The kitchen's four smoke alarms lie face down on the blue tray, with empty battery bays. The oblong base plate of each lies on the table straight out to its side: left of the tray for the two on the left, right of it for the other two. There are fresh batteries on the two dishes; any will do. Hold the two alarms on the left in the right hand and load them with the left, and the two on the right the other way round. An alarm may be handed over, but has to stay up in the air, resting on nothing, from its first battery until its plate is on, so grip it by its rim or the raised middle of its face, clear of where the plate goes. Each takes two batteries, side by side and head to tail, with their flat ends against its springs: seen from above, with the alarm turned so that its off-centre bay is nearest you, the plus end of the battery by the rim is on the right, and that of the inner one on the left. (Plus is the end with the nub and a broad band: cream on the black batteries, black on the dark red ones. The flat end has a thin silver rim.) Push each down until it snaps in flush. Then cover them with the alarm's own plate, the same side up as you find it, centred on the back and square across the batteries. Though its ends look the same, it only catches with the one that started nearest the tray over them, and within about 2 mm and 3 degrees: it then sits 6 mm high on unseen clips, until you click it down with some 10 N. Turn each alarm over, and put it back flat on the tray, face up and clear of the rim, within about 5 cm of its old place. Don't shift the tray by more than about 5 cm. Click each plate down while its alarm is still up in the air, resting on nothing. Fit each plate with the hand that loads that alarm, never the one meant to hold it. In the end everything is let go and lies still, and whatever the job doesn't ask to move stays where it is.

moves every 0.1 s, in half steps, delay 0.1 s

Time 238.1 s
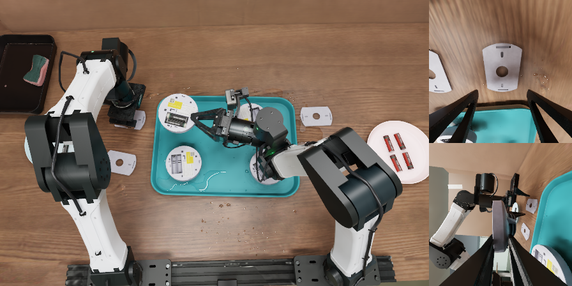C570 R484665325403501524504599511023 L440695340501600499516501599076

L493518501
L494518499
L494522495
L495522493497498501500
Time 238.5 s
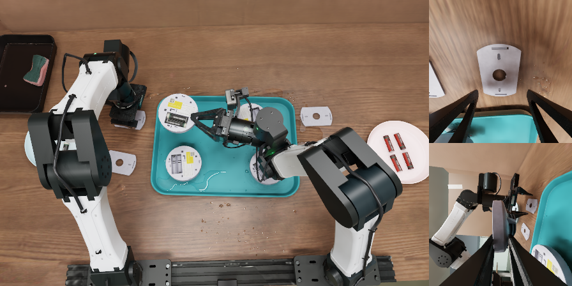C570 R484665325403501524504599511023 L439698341501600500516500599076

L495522493
L495520493
L495516493
L495510493
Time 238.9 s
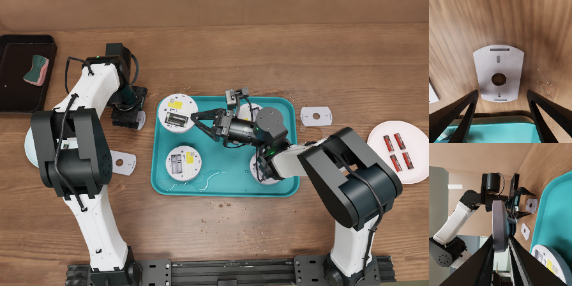C570 R484665325403501524504599511023 L439701341501600500516500599076

L496506494
L496504494
L496504494
L495504493
L496502496498498499460
L497500496500498500460
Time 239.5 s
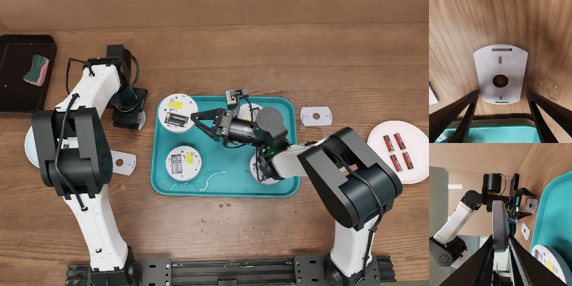C570 R484665325403501524504599511023 L439702341501600499516501599068

L497500496500498500460
L497500496500500500460
L497500496500500500460
L497500496
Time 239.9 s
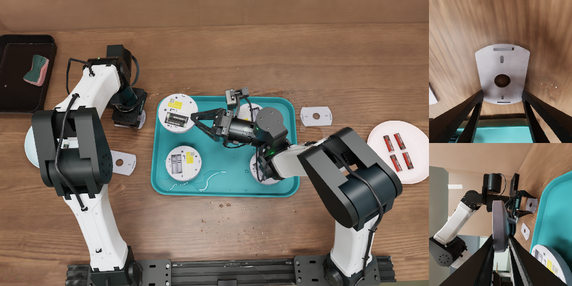C570 R484665325403501524504599511023 L439702341501600499516501599060

L497500496
hold
L497500496
L497500496
L497500496
L497500496
hold
L499478497499500497490
L501456498
L502406510503524499490
L502358528511550501490
L499322551524586501490
L499306551529612501490
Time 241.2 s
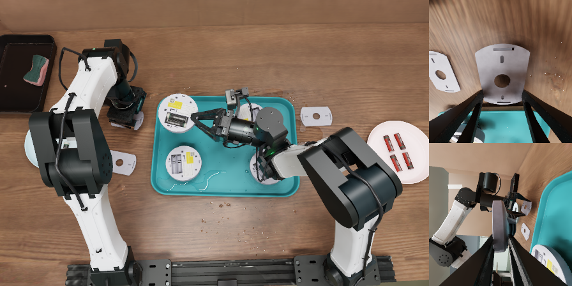C570 R484665325403501524504599511023 L440696337501600491522509597060

L513306533528630503490
L525316517530638503490
L556344490526642506490
L591364474523644507490
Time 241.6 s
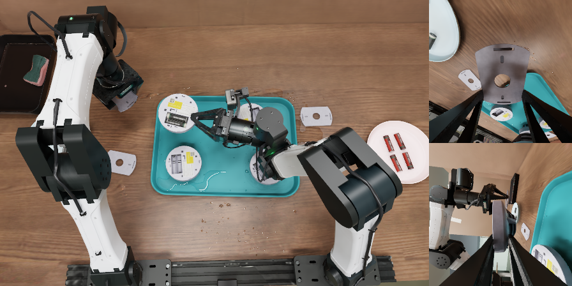C570 R484665325403501524504599511023 L440672340500600496569503573060

L622400451522634509490
L635434435521622508490
L624466421516606508490
L609484415513592506490
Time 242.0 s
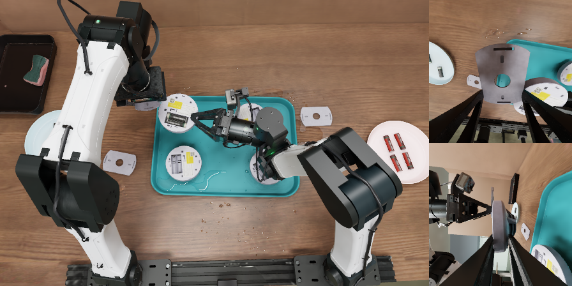C570 R484665325403501524504599511023 L461659331498600506600502507060

L575492439509562504490
L549492464510536503490
L528490485510518498490
L519488489508510497490
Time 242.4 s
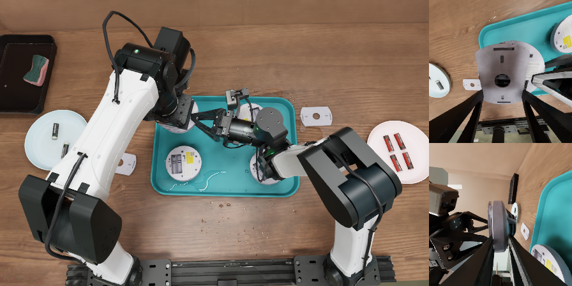C570 R484666325403501524504599511023 L473661321497600509597505477060

R500492500 L518484491506508496490
R499492502 L516482495506508496490
R499492502 L512482495506506496490
R499492502 L511482496506506496490
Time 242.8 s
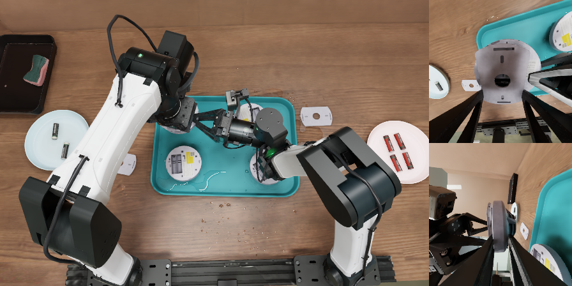C570 R484666325403502524504599510023 L474662321497599510597506476060

R500492500 L511482496504506496490
R500492500 L511482496504506496490
R500492500 L509482495506506496490
R500492500 L506482496505504498490
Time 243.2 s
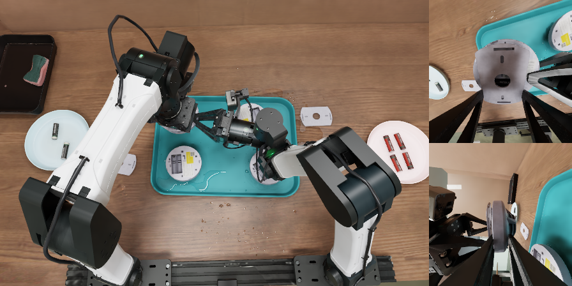C570 R484666325403501524504599511023 L475661320497599510597506475060

R499492502 L504484500
R500494500 L502492501
R500494500 L501496503
R498494499 L501496503
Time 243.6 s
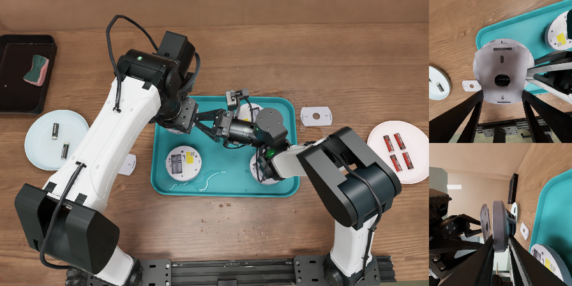C570 R484666325403501524504599511023 L475660320497599512596506473060

R498494499 L501496503
R500494500 L501496503
R499494502 L501496503
R500494500 L501496503
R500494500 L501496503
R500494500 L501496503
R500496500 L501496503
L501496503
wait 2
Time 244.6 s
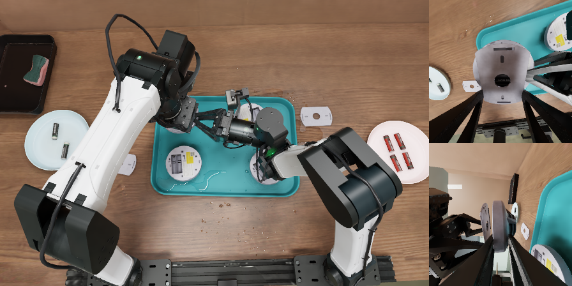C570 R484665325403501524504599511023 L475659320498599513596506473060

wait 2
L504506502499500497490
L507508504
L505510503
L504510502
L504508502
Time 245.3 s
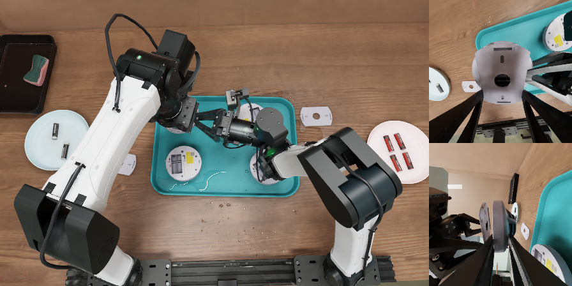C570 R484665325403501524504599511023 L476659320499599512596505473060

L503508504
L503508504
L503508504
L501508503
L502508501
L500508500
L500508500
L500508500
L501508498
L501506498
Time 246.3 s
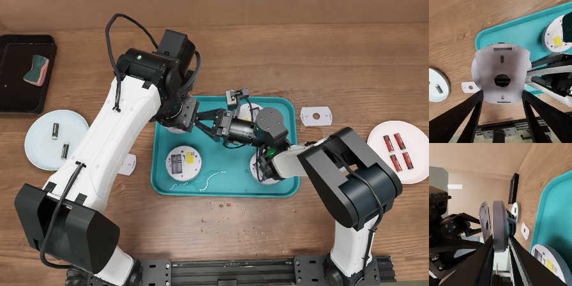C570 R484665325403501524504599511023 L476659321499599513596504473060

L499504497
L499504497
L499504497
L499504497
L499504497
L499504497
L499504497
L499504497
L499504497
L499504497
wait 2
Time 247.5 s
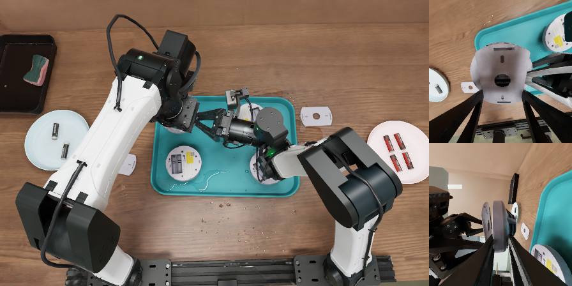C570 R484665325403501524504599511023 L476660321499599512596504473060

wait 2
L500502500497500501490
L499502497
L500504500
L501502498497500501490
L499502497
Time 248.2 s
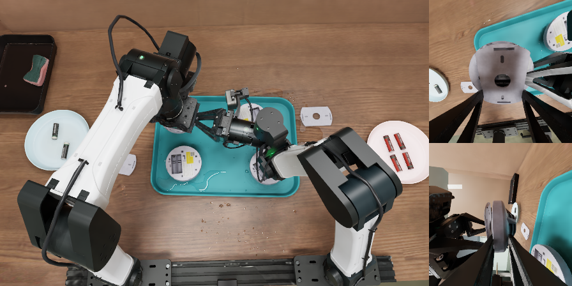C570 R484665325403501524504599511023 L476661321499599511596504473060

L500502500
hold
hold
hold
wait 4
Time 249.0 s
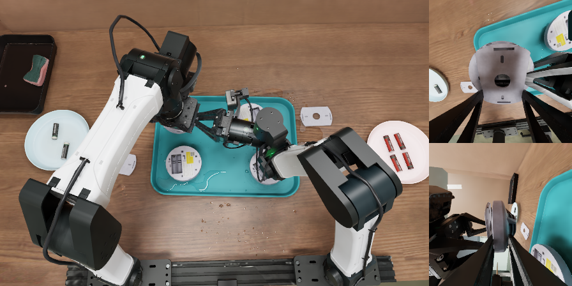C570 R484665325403501524504599511023 L476661321498599511596504473060

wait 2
L496494503504500497490
L493488505506500496490
L492488503
L494490499
L496494500
L496498500503500499490
L496500500
L496502500500500500490
L496502500
L496502500
L496502500
L496502500
L496502500
L496502500
L496502500
L496502498
L495502497
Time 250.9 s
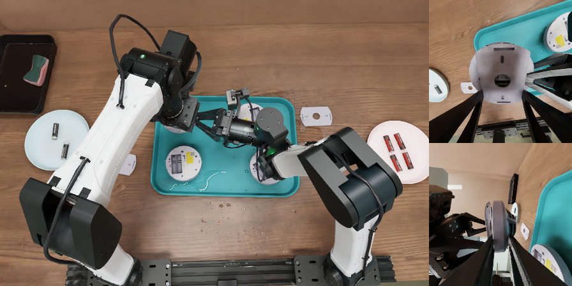C570 R485665325403501525504599511023 L476661321499599511596504473060

L496502498
L497502496
L497502496
L497500496
L497500496
L497500496
L499504497
L499508497497500501490
L497520496493500501490
L496532494489500504490
L495550491482500505490
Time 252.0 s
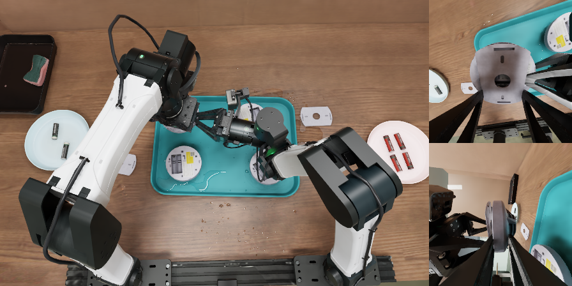C570 R485665325403501525504599511023 L476661321499599511596504473060

L495566488477500506490
L495560488479500507490
R498492499 L495550488482500509490
R497484501 L495542488485500508490
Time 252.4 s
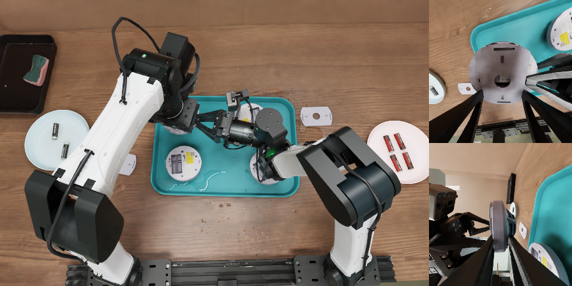C570 R485667325403503525505599509023 L476665321500600508596502473060

R497484501 L495540488485500508490
R497484501 L495540488485500508490
R497484501 L495540488487500509490
R497484501 L499508493497500505490
R497484501 L506478496506500501490
R497486501 L506472496509500500490
R497490501 L504472497509500500490
R499496502 L504478497506500501490
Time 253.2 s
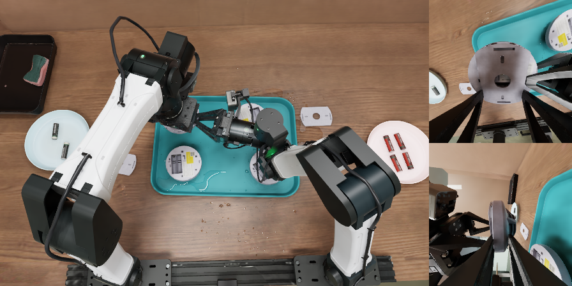C570 R484666325403501525504599511023 L476663321499600510596503473060

L504484497
R500504500 L505486498
R502504501 L505488498
R502504501 L505488498
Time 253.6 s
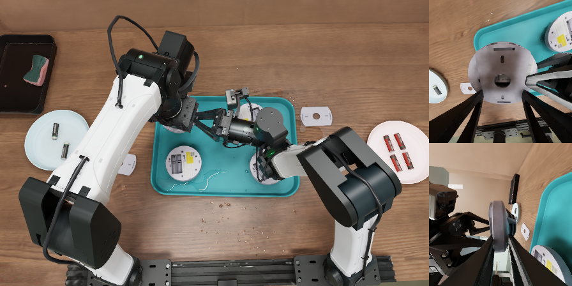C570 R484665325403500524504599512023 L476662321499599511596504473060

R500504500 L505488498
R500504500 L504488497
R502506501 L503490499
R502508501 L504490500
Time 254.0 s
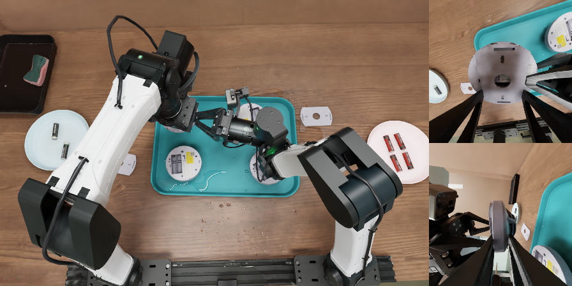C570 R484664325403500524503599512023 L476662321499599511596504473060

R502508501 L504492500
R502508501 L504494502
R502508501 L504494502
R502508501 L504494502
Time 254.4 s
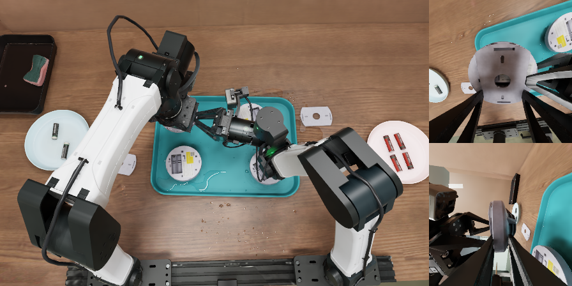C570 R484664325403500524503599513023 L476661321498599512596505474060

R500508500 L504494502
R500508500 L504494502
R500508500 L504494502
R502508501 L504494502
R502508501 L504494502
R500508500 L504494502
R500508500 L504494502
R500508500 L504496502
R502508501 L504496502
R503508499 L504496500
R502508501 L504496500
R501508498 L504498502
R501508498 L502498501
R501508498 L503498499501500498514
R502508501 L503498499501500498512
R502508501 L503498499499500497510
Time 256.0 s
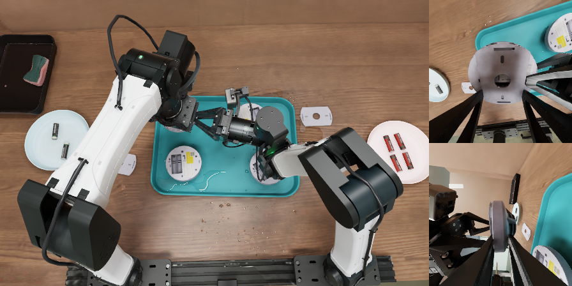C570 R484664325403500524503599512023 L476661321499599512596504473066

R501508498 L493502501
R501508498 L493502501
R501508498 L493502501
R501508498 L493484496
R501508498 L495466493496500503500
R501506498 L495452502498462495500
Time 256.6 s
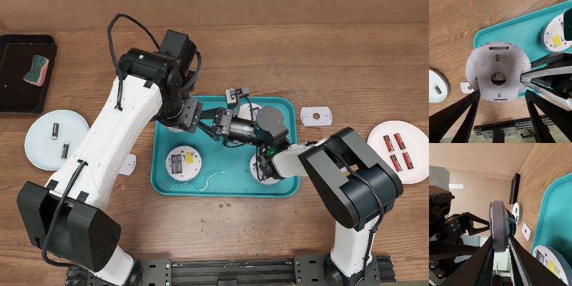C570 R484664325403500524503599512023 L477660321500599512596503473071

R501506498 L488452510499424488500
R499508497516500495490 L489474517495390484500
R497510496531502491490 L486498520492368480500
R499508497567500482490 L486516524486356480500
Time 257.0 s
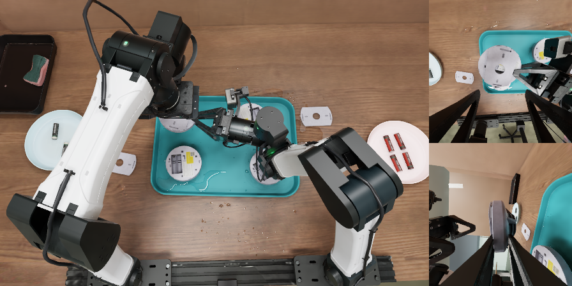C570 R484664325403500524504599515023 L478647321505599514600494505071

R500506500597500474490 L485526522479350479500
R500504500621500471490 L487524522478348478500
R500504500634500468490 L485524522477348480500
R500506500639500466490 L484524519478374485490
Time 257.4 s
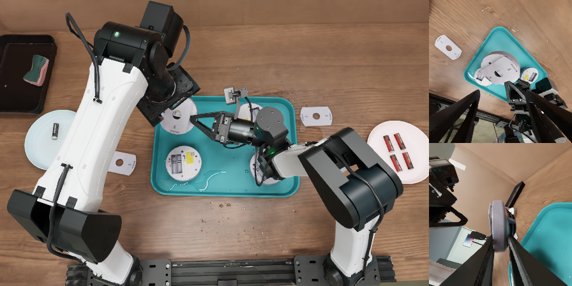C570 R484664324403501523514582555023 L477646324511598514571483568071

R500506500645500464490 L486528515480398490490
R500508500646500465490 L486530511484434497495
R497510501646500465490 L485532508487460500500
R497512501645500464490 L483532507488478505500
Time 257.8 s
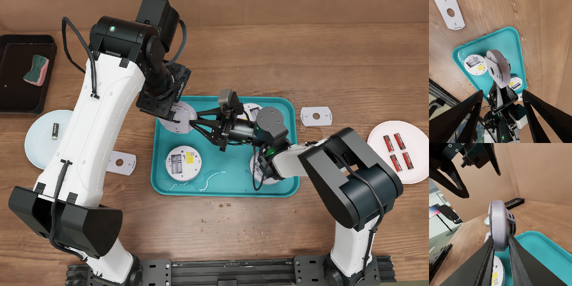C570 R484664323403501523523525594023 L476645325514598514533482593062

R497512501645500464490 L483532507488486505500
R499510502646500465490 L483532507490490506500
R498510504646500465490 L482534509489492508500
R498510504646500465490 L486530506492496507500
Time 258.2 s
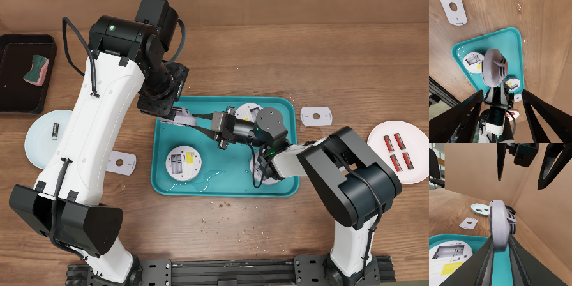C570 R484665322403502523521463591023 L476645326514598513527483595062

R497510505645500464490 L489520504495498506500
R499510506644500466490 L491508500
R498510508641500467490 L494504499
R500510509616500472490 L496504500
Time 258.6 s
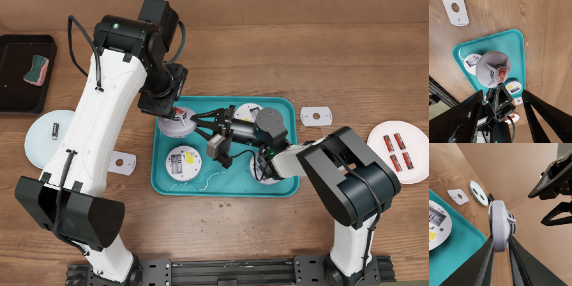C570 R484666322403503524508411544023 L475648326512599510525487596062

R500506509594500477490 L496504498
R500502509560500487490 L498504499
R500502509535500493490
R500502509517500497490
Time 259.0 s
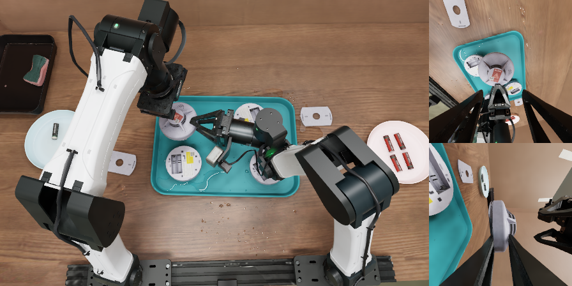C570 R484668322403503524495400494023 L475648327511599510525487596062

R498502508509500500490
R500502509
R500502509
R498498508
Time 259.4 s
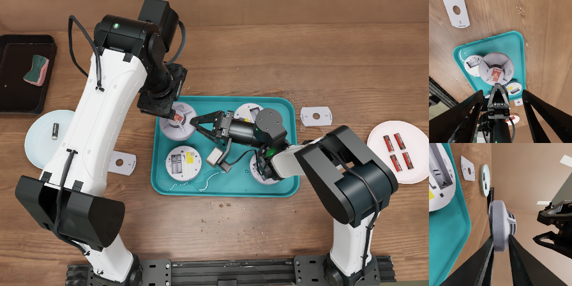C570 R484668322403503524494401489023 L475648327511599510525487596062

R499494506
R499494502
hold
hold
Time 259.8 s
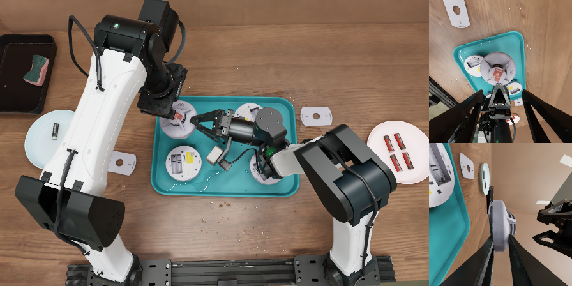C570 R484668323403502524494401488023 L475649327511599510525487596062

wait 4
L498516495
L497534492499504502500
L495546491
L495536493506506501500
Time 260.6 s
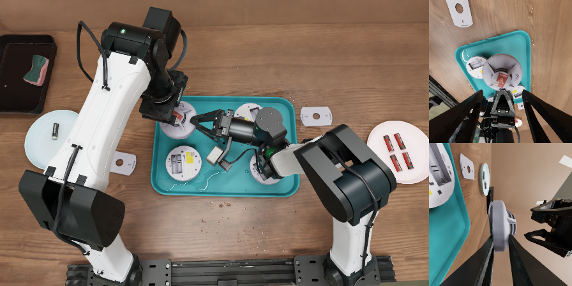C570 R484668323403502524495401488023 L474656325510599505526492596062

L493524492511506501500
L494498495513504500500
L498490499512504499500
L502490501512504499500
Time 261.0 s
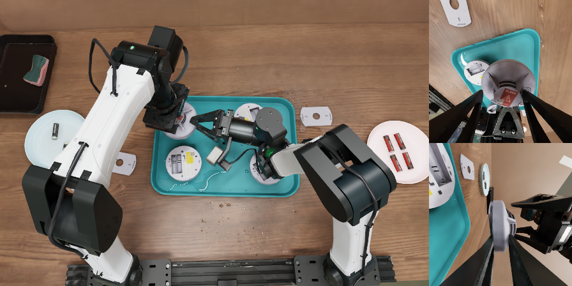C570 R484668323403502524494401488023 L474664324509600504527494596062

L504496502512504499500
R499496502 L504494502509504500500
R499492502 L504494500507504499500
R499492502 L504498500506504501500
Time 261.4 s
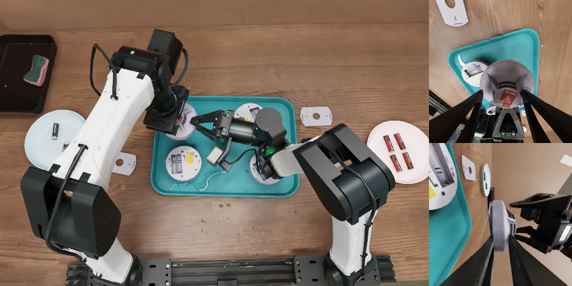C570 R484669323403503524494401489023 L474666324509599506527491596062

R499490502 L504496500506504501500
R499490502 L503494499506504501500
R499490502 L505488503507504499500
R500490500 L505482507509504500500
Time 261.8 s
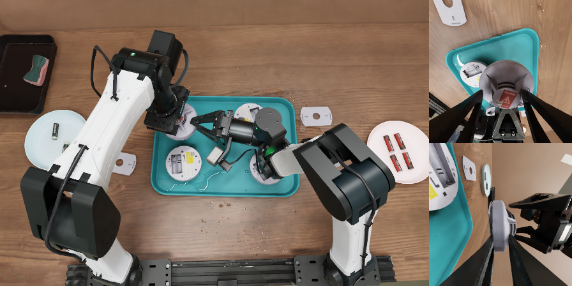C570 R484670323403504524494401490023 L474666324510599507527490596062

R500490500 L505482507509504500500
R500490500 L505482507509504500500
R498490499 L505480507509502500460
R500490500 L505482507509502500460
R499490502 L505482503506504501460
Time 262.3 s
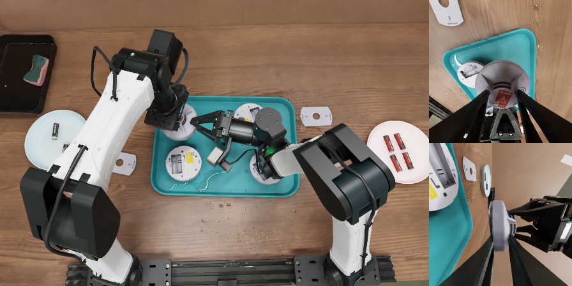C570 R484670323403504523494401490023 L474666326510599509527488596046

R500492500 L505482503506502501460
R500492500 L504484502506502501460
R500494500 L501486503
R500496500 L501488503
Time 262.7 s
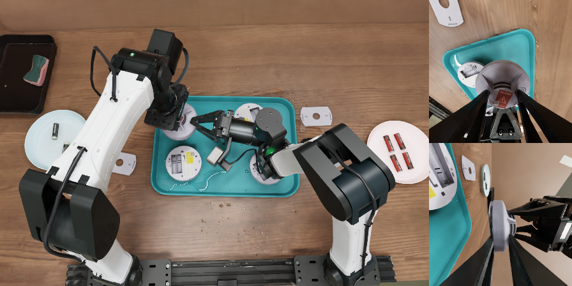C570 R484669323403503523494401489023 L474665325510599510527488595046

L501490503
L501492503
L501492503
L501494503
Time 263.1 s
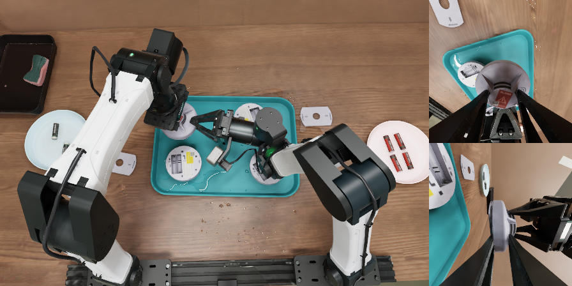C570 R484668323403502523495401488023 L474665325510599511527487595046

L501496503
L501496503
L501496503
L501498503
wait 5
R500502500498500499528
R498502499498500499528
R500504500498500499522
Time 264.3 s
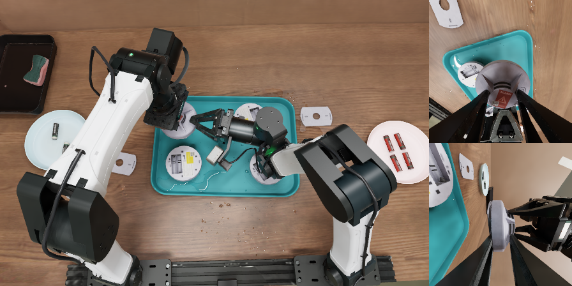C570 R484668323403502524495401487027 L474664326509599512528486595046

R501522498495500497500 L504498500
R502526496493500496500 L504498500
R502526496493500496500 L504498500
R502524496493500496500 L504498500
R516522495496500496500 L504498500
R531518491496500496500
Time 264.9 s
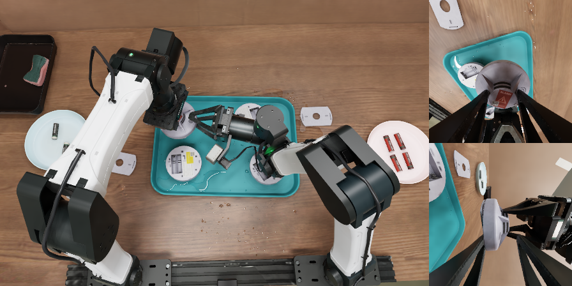C570 R483665323403500524496401485049 L473664326509599512528486595046

R569510483496500496505
R598492477498500499505
R624460470 L510506512495502502490
R633440465507492504500 L520512523489504504490
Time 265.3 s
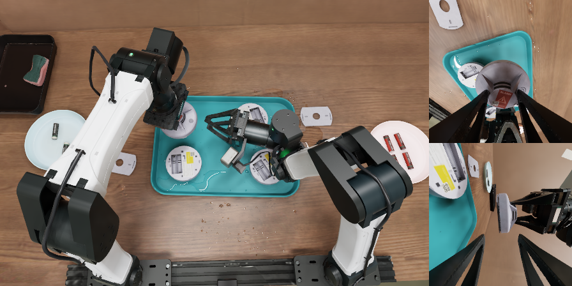C570 R496669323404505528493401492054 L474663326509599512528486595046

R632438454507488504500 L541546552483508512490
R628444440504486500500 L558584569473512518490
R594462437503484499500 L546622556479510516490
R563468440506484501500 L524642537487506513490
